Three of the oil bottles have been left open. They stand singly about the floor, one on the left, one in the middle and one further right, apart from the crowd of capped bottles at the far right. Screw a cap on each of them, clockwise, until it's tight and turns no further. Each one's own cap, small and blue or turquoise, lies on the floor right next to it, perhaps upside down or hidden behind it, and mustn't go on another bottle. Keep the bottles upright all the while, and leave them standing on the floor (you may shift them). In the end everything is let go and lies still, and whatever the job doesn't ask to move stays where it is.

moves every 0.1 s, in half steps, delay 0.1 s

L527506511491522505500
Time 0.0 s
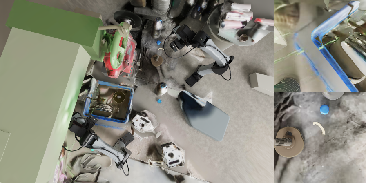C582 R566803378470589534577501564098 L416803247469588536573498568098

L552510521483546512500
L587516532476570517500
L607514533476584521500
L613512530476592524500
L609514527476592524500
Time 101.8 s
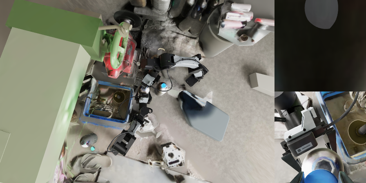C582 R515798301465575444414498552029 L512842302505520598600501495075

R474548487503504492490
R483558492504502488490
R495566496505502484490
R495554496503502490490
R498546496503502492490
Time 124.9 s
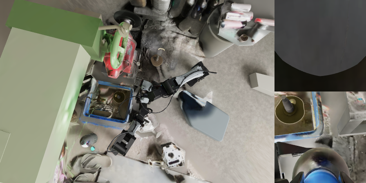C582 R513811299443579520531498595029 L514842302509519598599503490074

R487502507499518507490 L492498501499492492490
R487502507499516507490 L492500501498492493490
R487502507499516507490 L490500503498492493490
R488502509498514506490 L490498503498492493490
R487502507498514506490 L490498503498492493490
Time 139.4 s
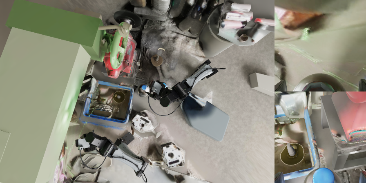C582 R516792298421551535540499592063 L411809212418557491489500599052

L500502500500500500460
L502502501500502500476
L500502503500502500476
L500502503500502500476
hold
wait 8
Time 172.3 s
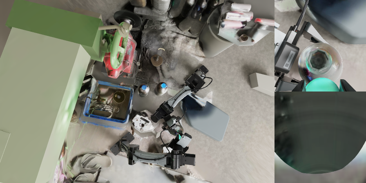C582 R571840227558520421419502441088 L567800223531577556587501451029

R503492502501500498460
R503492502501500498460
R502492501500500500460
R502492501500500500460
R502492501
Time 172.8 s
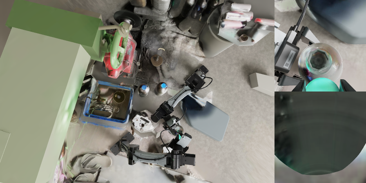C582 R571840227558519421419502441076 L567800223531577556587501450029

R502492501
R502492501
R502492501
R502492501
R502492501
R502492501
R500492500
R500492500
R500492500
R500492500
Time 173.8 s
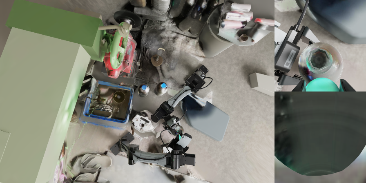C582 R571840227558520421419501441076 L567800223531577556587501450029

R500492500
R500492500
R500492500
R500492500
R500494500
R500494500
R500492500
R500494500
R500492500
R500492500
R500492500
R500492500
R500492500
R500494500
R500498500 L507506513502500501490
R500502503 L516514528503502502490
L520516536
L515520542503502505490
L510524539502500507490
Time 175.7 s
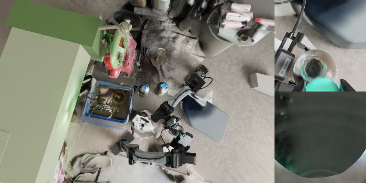C582 R571840227558520421419501441076 L570799225534576556586498450029

L508524532502500507490
L501524521502500507490
L496524515501500506490
L493528512
L493524512
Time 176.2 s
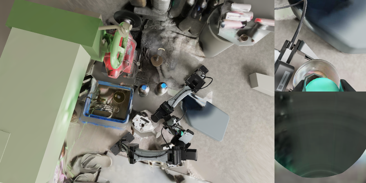C582 R571840227558520421419501441076 L571802228534575556586499450029

L490526513
L493528512
L493532512
L494538511502500507490
L498544509501504511490
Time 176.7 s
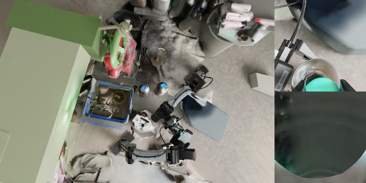C582 R571840227558520421419501441076 L571803228536574556586496449029

L501550506500508513490
L505552504499522514490
L503552502498536516490
L502552497496548518490
L506546489496554518490
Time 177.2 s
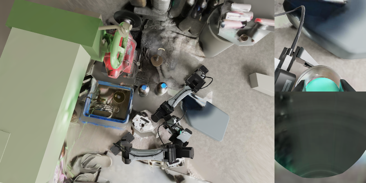C582 R571840227558520421419500441076 L571804231542571556582497443029

L504536485496558515490
L504526485497560510490
L505526484499566512490
L505526481502570514490
L503526480502572514490
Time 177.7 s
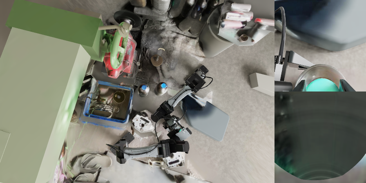C582 R571840227558520421419501441076 L571806231554573542564497423029

L503526480503574512490
L504526478501576511490
R504502495 L507528475504580511490
R505502497 L508528473505582509490
R505502497 L507528472507582508490
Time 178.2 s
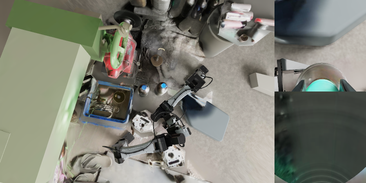C582 R570840227557519420419501442076 L571806232562574524540497408030

R505502497 L507528472506582505490
R505502497 L505528474503580505490
R505500497 L505526474503578505490
R505502497 L506522477502576504490
R507502495 L507520478500576503490
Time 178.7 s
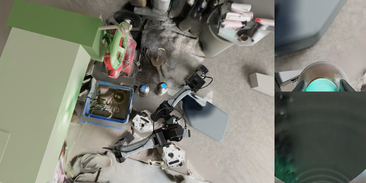C582 R570840228557519420419502442076 L570806231566575503506499400029

R507502495 L508516476500578500490
R511502493 L516514477500576497490
R511502493 L522510479499574494490
R512502491 L522510479499560492490
R512502491 L522510482499546489490
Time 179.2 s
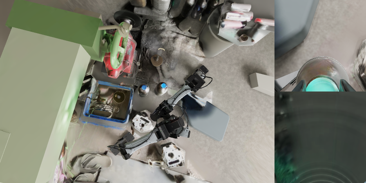C582 R569840228557519420418502443076 L569806231560579485477498403029

R512502491 L521510483497534490490
R512502491 L520510485496528492490
R511502493 L520510488495524493490
R511502493 L519510489495522493490
R509502495 L517510488495520493490
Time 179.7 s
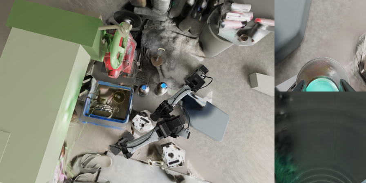C582 R569840228557519420418502443076 L570806230559578480468500405029

R509502495 L517510488495518493490
R509502495 L516510490495518493490
R509502495 L516510490495518493490
R509502495 L516512490495518493490
R509502495 L516510490495518493490
R509502495 L516512490495518493490
R509502495 L516510490495516493490
R509502495 L516510490495518493490
R509502495 L516510490495516493490
R509502495 L516510490495516493490
R509502495 L516512490495516493490
R509502495 L515512491495516493490
R509502495 L515512491495516493490
R508502496 L515510491495516493490
R508502496 L516512490494516495490
R509502495 L516510490495516493490
R508502493 L515510491495516493490
R508502496 L515512491495516493490
R508502496 L515510491495516493490
R507502495 L515512491495516493540
R507502495 L515510491495516493540
R505500497 L512514491494512498525
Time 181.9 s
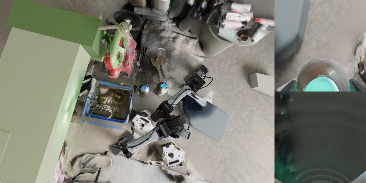C582 R570840227557520420419501442076 L570806230560577478465501407056

L511516496493508499500
L511516499493506499500
L511516499494506501500
L511518499494506501500
L510518500494506501500
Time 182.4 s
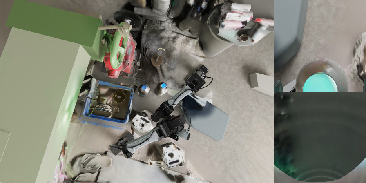C582 R571840227557520421419501441076 L571805229560576476462501407070

L508518509495474503500
L508518516495442509500
L496522515493422512500
L487516513493412509500
L485514519492408507500
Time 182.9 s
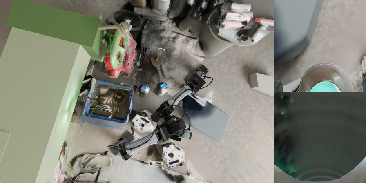C582 R571840227557520421419501441076 L573806230564576491483502401070

L484520523492406507500
L487524526493406505500
L486526527495406503500
L485520529498404503500
L485518529499404502500
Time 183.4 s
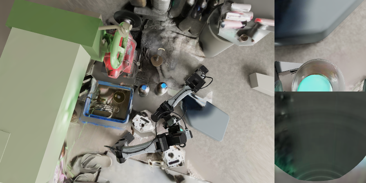C582 R571840227558520421419500441076 L571806229560577521533500406070

L493514525500410500500
L511508524502418497500
L513510523502440497500
L513508523504460495500
L505508519504476498500
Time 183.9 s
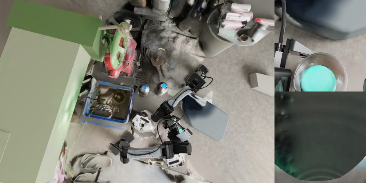C582 R571840227558520421419501441076 L570807229544578543570500429070

L506508515503486500500
L507514511503492502500
L508516509502494504500
L507516508503496505500
L507516508503496505500
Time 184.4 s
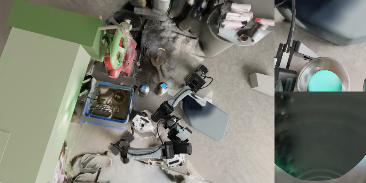C582 R571840227558520421419501441076 L569806230543577547574499433070

L508516506503496505500
L508516506502496504500
L508516506
L508516506502496504500
L508516506502498504500
L508516506502498504500
L508516506503498505500
L508516506503498505500
L508516506502498504500
L508516506502498504500
L508516506503498505500
L508516506502498504500
L508516506502498504500
L508516506502498504500
L508516506502498504500
L508516506503498505500
L508516506502498504500
L506514505
L505514507
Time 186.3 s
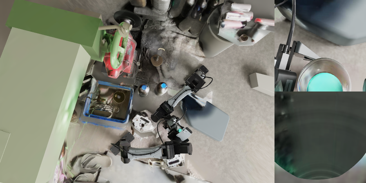C582 R571840227558520421419501441076 L570806231543577547575499434070

L503520505
L502520504502498504460
L499522504502498507460
L496520505501498506460
L498520503501498506470
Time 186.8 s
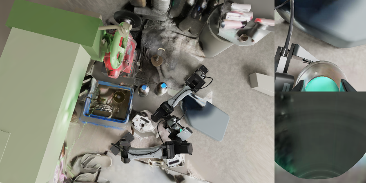C582 R571840227558520421419501441076 L571806231544576548575499434030

L498520503501498506472
L498520503501498506472
L498520503501498506472
L501522498501518506490
L505526494501540506490
L506526489500554510490
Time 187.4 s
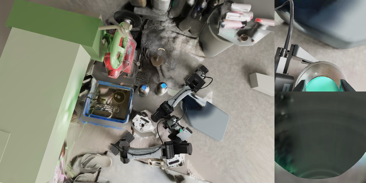C582 R571840227558520421419501441076 L571806231546575548573498432029

L504528488499562512490
L504526488496564512490
L503526487497566510490
L501522488497560510490
L501518493498556509490
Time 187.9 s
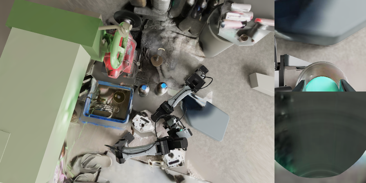C582 R571840227558520421419501441076 L571806230558575531548499412029

L499518494498542509490
L499518494499528507490
L498518496499516507490
L498518499498510506490
L498518499496508505490
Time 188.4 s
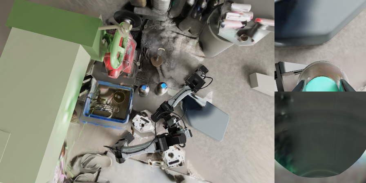C582 R571840227558520421419501441076 L572806230562576522532501405029

L498518499496508505490
L498518499498508506490
L498518499498508506490
L498518499496506505540
L498516499496506505540
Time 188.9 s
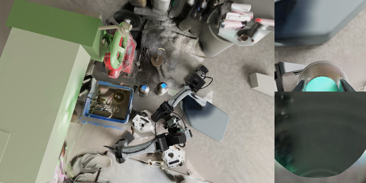C582 R571840227558520421419501441076 L572806230562576521532501405033

L498516499496506505532
L498512499496506505500
L498512499498506503500
L500512500498506503500
L500512500496504502500
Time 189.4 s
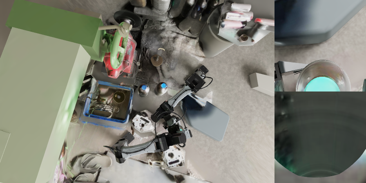C582 R571840227558520421419502441076 L571807230561576521531501405069

L495508506496476502500
L490504513496448502500
L489504517496430502500
L496496515497424498500
L498484519501420493500
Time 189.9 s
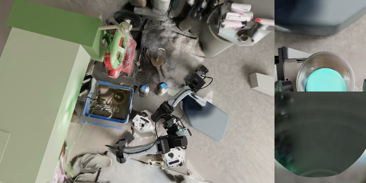C582 R571840227558520421419502441076 L569810230552580531549502413069

L498478519503420490500
L505476517504424488500
L513476513505430487500
L514478511504450485500
L511482511504468485500
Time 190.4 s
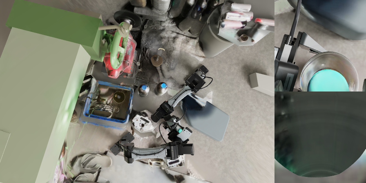C582 R571840227558520421419502441076 L569810230532580551581505441069

L503482510503482487500
L502482507502490491500
L502486504502496494500
L503486502
L502488501
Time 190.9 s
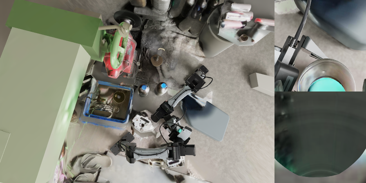C582 R571840227558520421419502441076 L570809231530578555586502450069

L502488501
L502488501
L503488500
L503488500
L503488500
L503488500
L503488500
L502490501
L502494501
L502496501
L500494500
L500496500
L502496501
L500496500
L500496500
L500496500
L500496500
L500496500
L500496500500500500460
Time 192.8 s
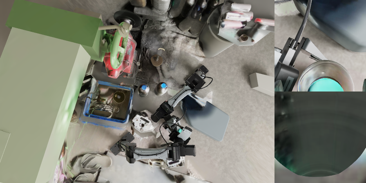C582 R571840227558520421419502441076 L570808232531577555587501450069

L500496500500500500460
L500498500500500500460
L498502503500498503470
L498504503500498503472
L498504503500500503472
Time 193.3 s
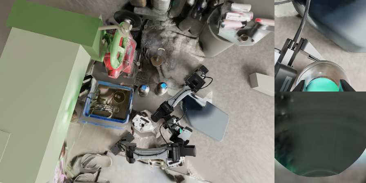C582 R571840227558520421419502441076 L570807231532577555587500450029

L498504503502500501472
L503506500500518503490
L508508496500538503490
L505512494500550503490
L501516488496558505490
L500520487495560506490
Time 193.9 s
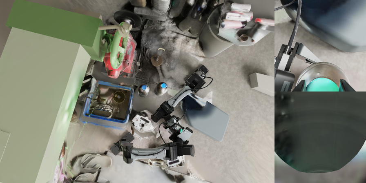C582 R571840227558519421420501441076 L571807231540575552579500439029

L501522486495564509490
L500520484497564510490
L500520484497564510490
L498520483497564508490
L497520485497564508490
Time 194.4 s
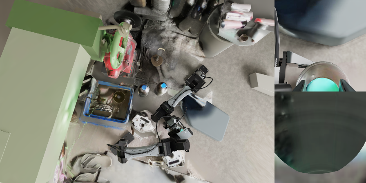C582 R571840227558519421420501441076 L572807231554576537557500418029

L495520483498566506490
L495518483498566506490
L495516483501570506490
L499514479503574505490
L500512484506574505490
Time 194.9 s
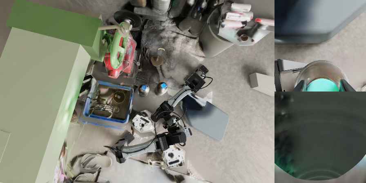C582 R571840227558519421419502441076 L571807231561577520534497406029

R502502497 L500510487506572505490
R502502497 L503508487508560503490
R505502497 L505510487507546501490
R505502497 L504510488506534499490
R505502497 L504510488504528501490
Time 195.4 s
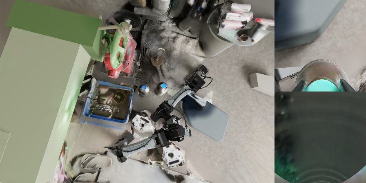C582 R570840227558519421419503442076 L571807231563577506512498401029

R505502497 L504510488504524501490
R505502497 L504510488502524501490
R505502497 L503510490502522501490
R505502497 L506510489502522501490
R505502497 L504510488502522501490
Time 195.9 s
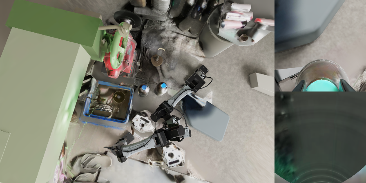C582 R570840227558519421419503442076 L571807231563577505510499400029

R505502497 L503510490502522501490
R505502497 L503510490502522501490
R505502497 L503510490502522501490
R505502497 L503510490502522501490
R505502497 L505510491502520501490
R505502497 L505510491502518501490
R504502498 L505510491502518501490
R504502498 L505510491502516501490
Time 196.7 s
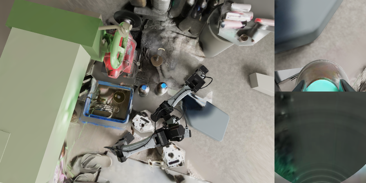C582 R570840227558519421419503442076 L571807231563577504508499400029

R504502498 L505510491502516501490
R504502498 L503510492502516501490
R504502498 L503510492502516501490
R504502498 L503510492502516501490
R502502497 L503510492502516501490
R502502497 L503510492502516501490
R502502497 L503510492502514501490
R502502497 L503508492502510501490
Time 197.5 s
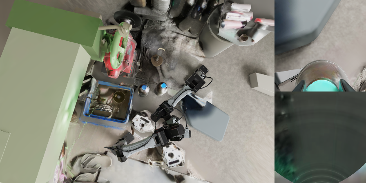C582 R570840227558519421419503442076 L571807230564577502504499400029

L502510494500506503490
L501510496500504503540
L501508496500504503540
L501508496499502502533
hold
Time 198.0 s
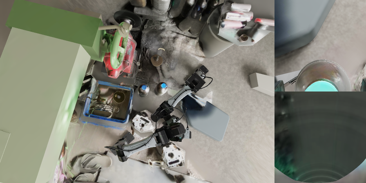C582 R571840227558519421419502442076 L572809230563578499497501400068

L496496499496492499500
L496496499496490499500
L497498500496490499500
L497496500494488501500
L493494509494458501500
L491492518496424499500
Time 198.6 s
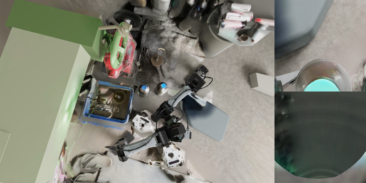C582 R571840227558520421419502441076 L572809229563578499496502400070

L488492521496404499500
L482490524495394496500
L477490530498392493500
L474488530499390492500
L483484528500396490500
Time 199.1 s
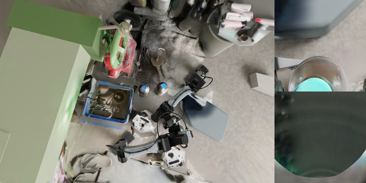C582 R571840227558520421419502441076 L571810228555580524537502407070

L499478524503402487500
L503476525505424484500
L500474526505446481500
L493472525506462482500
L494472518505472484500
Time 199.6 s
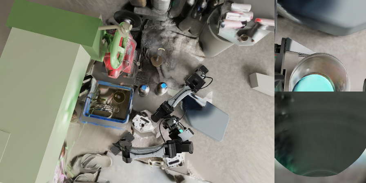C582 R571840227558520421419502441076 L571811229541581542567504426070

L493476515505476487500
L493478512504480488500
L494478511504480488500
L494478511504482488500
L494478511504482488500
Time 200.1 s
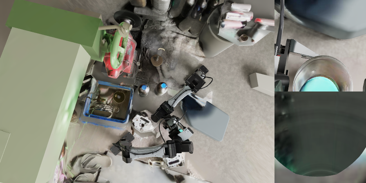C582 R571840227558520421419502441076 L571810230541580544570504429070

L494478508504482488500
L494478508504482488500
L495478509504482488500
L495480509504482488500
L495478509503482487500
L493480509503482490500
L494480508504482488500
L495478509503482487500
L495478509503482487500
L495478509503482487500
L495478509503482487500
L495480509503482487500
L495480506503484490500
L496482505502488491500
L496482505502490491500
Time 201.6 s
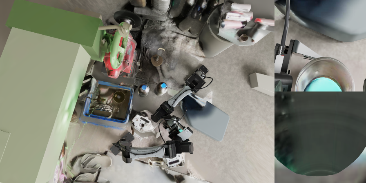C582 R571840227558520421419502441076 L571810231540579546573503431070

L496486505501492493500
L496486505501492493500
L496486502501492493500
L496484502501492493500
L495484503501492493460
L496484502501492493460
L496484502501492493460
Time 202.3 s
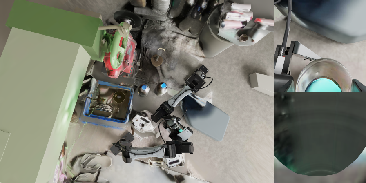C582 R571840227558520421419502441076 L571809231540579547573503432040

L495486503501492493469
L495484503501492493471
L495484503501492493471
L495484503501492493471
L500492500499512494490
L504500495499534494490
L502504491499550494490
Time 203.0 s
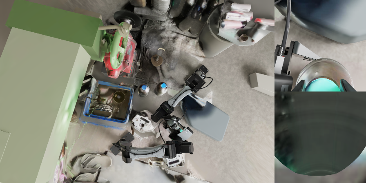C582 R571840227558520421419502441076 L571809231542578547573502431030

L500506487498562499490
L500506484499568504490
L498504483501570506490
L497500488503568505490
L495496491505564504490
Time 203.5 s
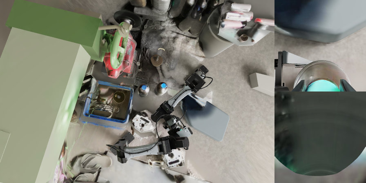C582 R571840227558519421419501441076 L572809231555577532552498414030

L493496492504550501490
L495498491507538501490
L495498491507528501490
L495498491507524501490
L496498492506522499490
